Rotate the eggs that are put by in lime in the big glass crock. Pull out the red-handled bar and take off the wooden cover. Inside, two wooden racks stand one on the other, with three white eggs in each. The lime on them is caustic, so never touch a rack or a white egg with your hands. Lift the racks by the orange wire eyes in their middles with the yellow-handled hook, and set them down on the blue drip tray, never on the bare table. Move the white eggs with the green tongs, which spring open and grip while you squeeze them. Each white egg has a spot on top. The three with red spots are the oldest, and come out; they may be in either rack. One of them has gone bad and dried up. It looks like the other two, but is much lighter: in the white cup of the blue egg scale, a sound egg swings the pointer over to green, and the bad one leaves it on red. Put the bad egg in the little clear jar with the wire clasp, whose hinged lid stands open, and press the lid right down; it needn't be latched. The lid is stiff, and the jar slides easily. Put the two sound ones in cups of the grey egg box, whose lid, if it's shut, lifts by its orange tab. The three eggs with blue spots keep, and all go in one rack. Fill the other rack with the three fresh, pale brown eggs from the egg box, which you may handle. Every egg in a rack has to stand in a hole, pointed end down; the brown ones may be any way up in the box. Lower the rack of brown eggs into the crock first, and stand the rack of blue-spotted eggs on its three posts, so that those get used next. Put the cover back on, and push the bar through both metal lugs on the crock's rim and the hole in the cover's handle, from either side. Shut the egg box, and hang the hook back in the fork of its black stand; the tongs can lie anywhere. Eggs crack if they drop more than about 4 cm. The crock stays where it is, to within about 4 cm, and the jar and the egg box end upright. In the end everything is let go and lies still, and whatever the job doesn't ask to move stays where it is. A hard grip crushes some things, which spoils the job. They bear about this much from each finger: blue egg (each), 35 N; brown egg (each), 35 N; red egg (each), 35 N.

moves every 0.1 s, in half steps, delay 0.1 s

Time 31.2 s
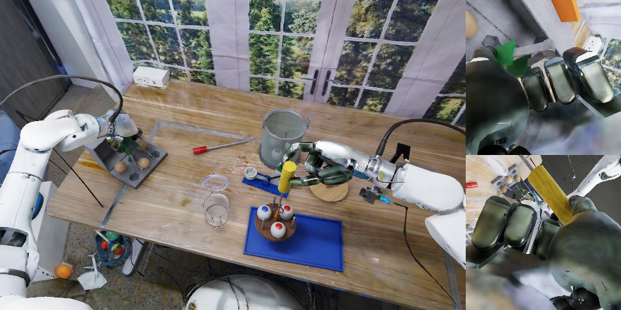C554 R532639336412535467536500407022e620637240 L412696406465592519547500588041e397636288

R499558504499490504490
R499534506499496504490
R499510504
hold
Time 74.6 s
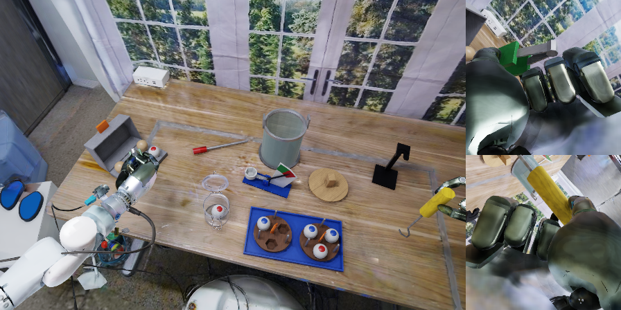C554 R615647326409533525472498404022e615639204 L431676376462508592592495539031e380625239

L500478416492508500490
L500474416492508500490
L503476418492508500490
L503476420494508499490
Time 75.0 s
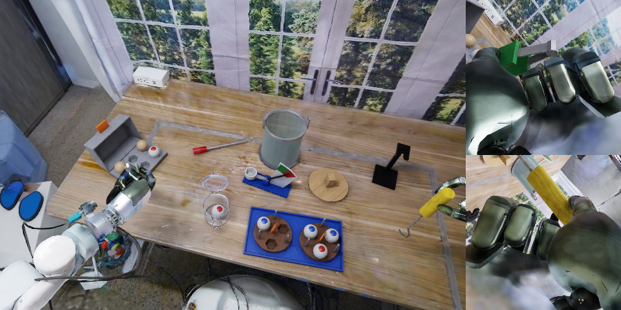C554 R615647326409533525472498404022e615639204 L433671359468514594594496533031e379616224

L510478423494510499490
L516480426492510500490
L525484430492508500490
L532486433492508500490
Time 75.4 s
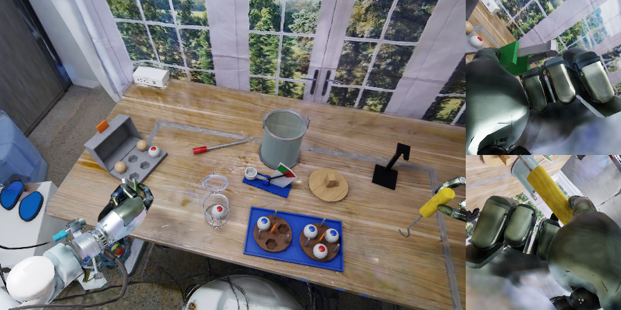C554 R615647326409533525472498404022e615639204 L436667345475518595596496526031e380607211

L543492439491510498490
L550494444492510500490
L559498446492510500490
L566500449491508498490
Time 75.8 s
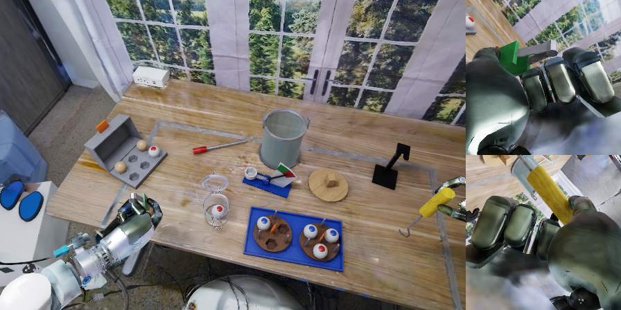C554 R615647326409533525472498404022e615639204 L445664333481523596598497520031e382600205

L570502452491508498490
L573502454491510498490
L577502453491510498490
L575502453491510498490
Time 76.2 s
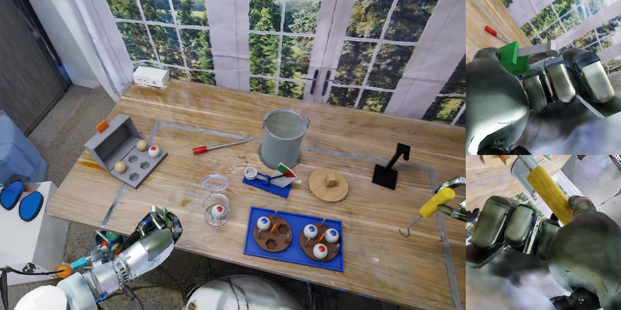C554 R615647326409533525472498404022e615639204 L457664325487528595599497515031e382597205

L577502453491510498490
L575502455493510497490
L576504463493510495490
L576506473491510498490
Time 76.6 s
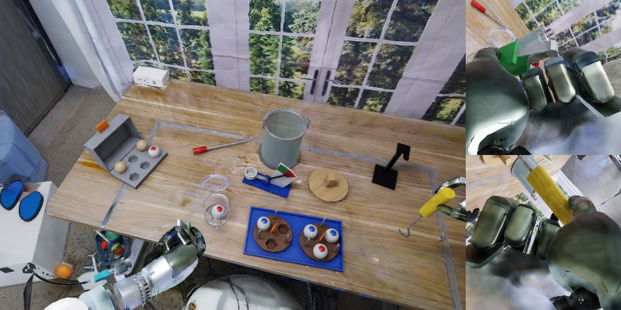C554 R615647326409533525472498404022e615639204 L474665315494533594600497507031e379599211

L579506485493512497490e478546590
L580504495495512497490e480550610
L576510506496512499490
L578512516496512499490
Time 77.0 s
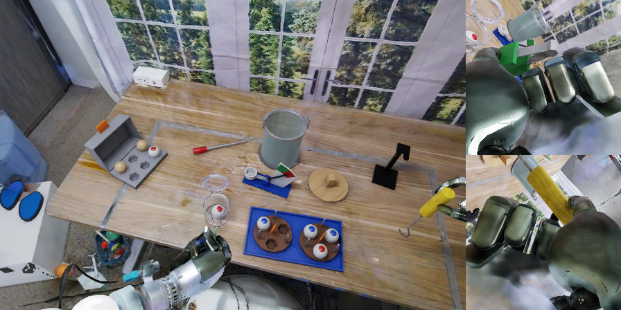C554 R615647326409533525472498404022e615639204 L489668312501539592600496501031e376607229

L577514528498510498490
L574518537498510500490
L573520541498512500490e543616565
L582524545496512499490e564664524
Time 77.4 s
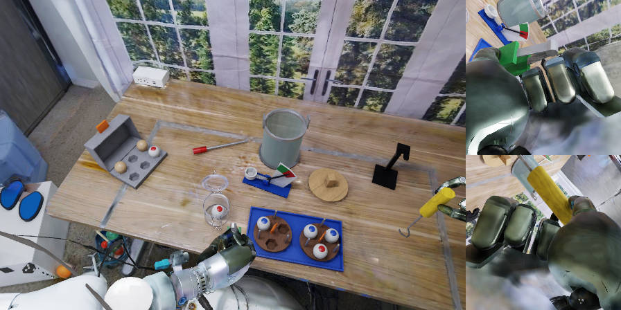C554 R615647326409533525472498404022e615639204 L502672315506543590600495495031e379617257

L602520546495514495490e584672533
L610514544495516493490e594644555
L597512540495512495490
L581516540495510497490
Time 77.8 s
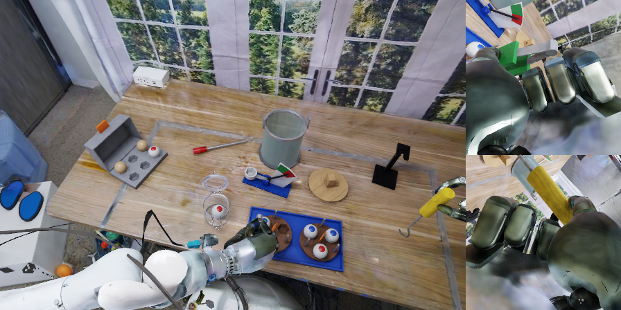C554 R615647326409533525472498404022e615639204 L518677323514547587599493488031e391643262

L560514525496508499490
L538510519498504500490
L522504510
L509502504
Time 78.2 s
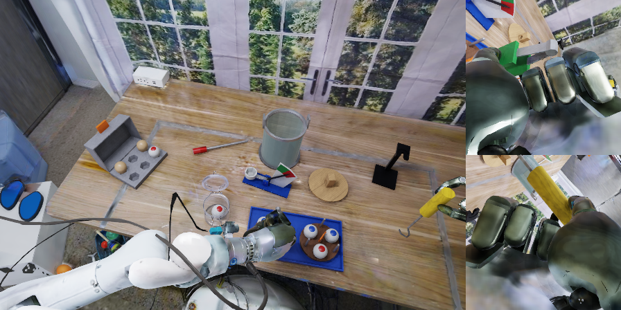C554 R615647326409533525472498404022e615639204 L528680327518549585598492484031e402652269

hold
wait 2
L504510499500502502490
L506520499501502506490
L506534499501500508490
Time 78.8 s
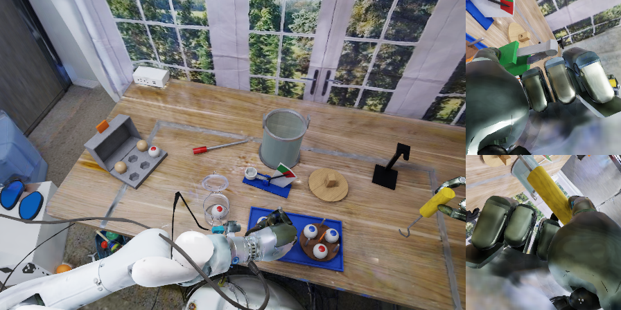C554 R615647326409533525472498404022e615639204 L529681328518549585598493483031e403653270

L504542499
L503542495
L501540494
L499532494
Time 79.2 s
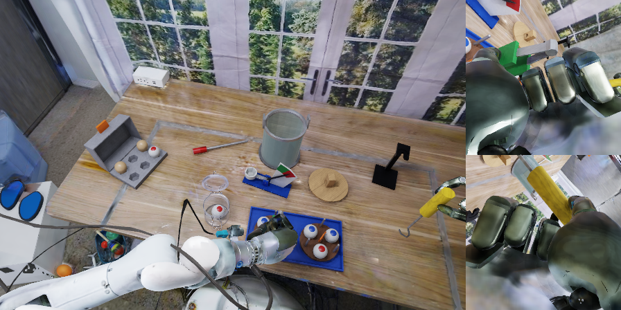C554 R615647326409533525472498404022e615639204 L530688329517548586598496483031e404654269

L497526494
L499516496498502502515
L499510496498500502515
L500504498500500500512
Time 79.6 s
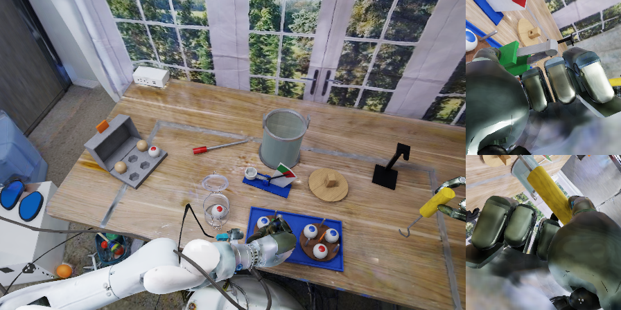C554 R615647326409533525472498404022e615639204 L530692328516549586598497483035e404654268

hold
L499504496
L497506496
L497504496
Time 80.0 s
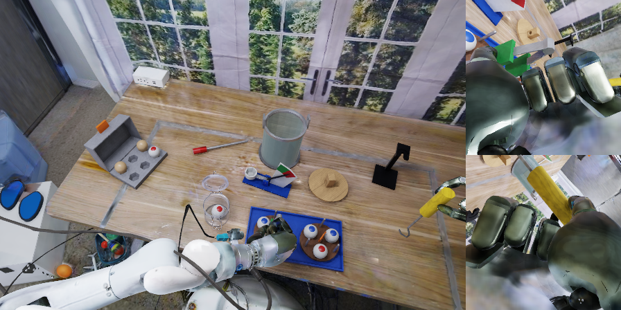C554 R615647326409533525472498404022e615639204 L530691328517549586598497483041e404654268

L500504498
L500504498
L500504498
L500504498
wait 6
L498488500
L494478503
L495444507
L496416509
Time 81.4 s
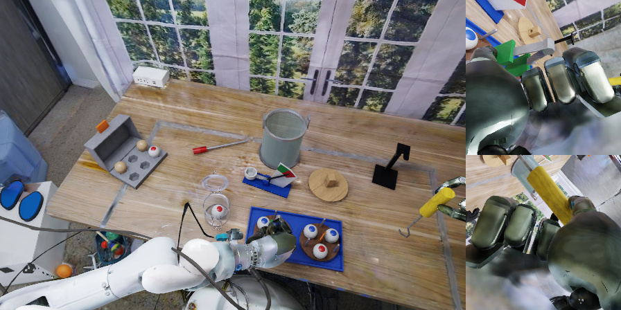C554 R615647326409533525472498404022e615639204 L529690327517551585598497482041e404654269

L514396510504504497500
L528394509506508497500
L568430505507512497500
L605466496506512499500e599522569
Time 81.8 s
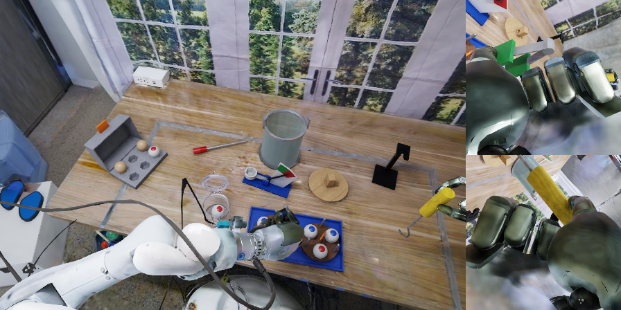C554 R615647326409533525472498404022e615639204 L533674326520550584598497478041e411655277

L622494479500514500500
L626494476502516500500
L600514481502514500500
L577530485500514500500
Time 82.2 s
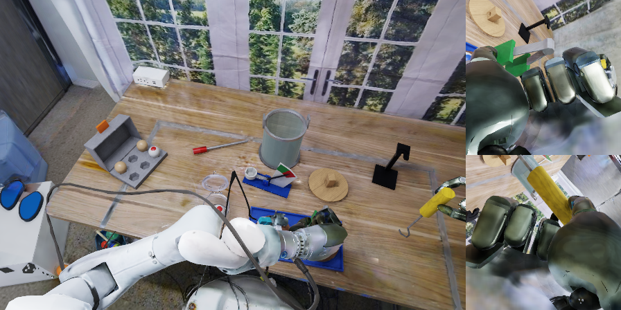C554 R615647326409533525472498404022e615639204 L556672323528549582595496470041e430659287

L537540491500510502500e508488523
L512536498
L498524502
L498510500
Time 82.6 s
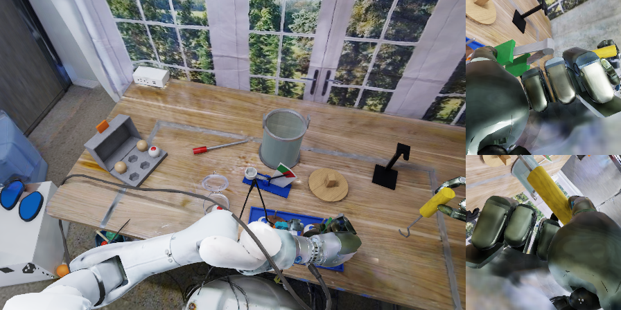C554 R615647326409533525472498404022e615639204 L564678322533549581593496464041e433658290

hold
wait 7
L496512501499502496500
L494524499499502494500
L493542495497500496500
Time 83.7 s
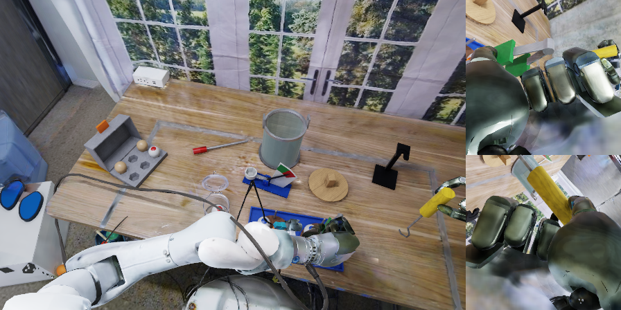C554 R615647326409533525472498404022e615639204 L563679323534548581593495464041e431658290

L498552490
L498552490
L500546488
L502534489
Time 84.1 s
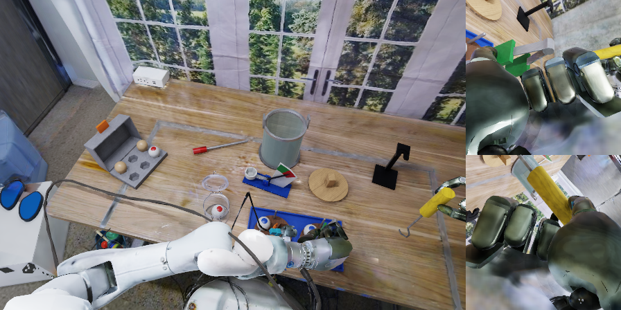C554 R615647326409533525472498404022e615639204 L563688322535547581593493464041e427658287

L500528490
L499516494498500498460
L499508496498500498460
L500504498500500500472
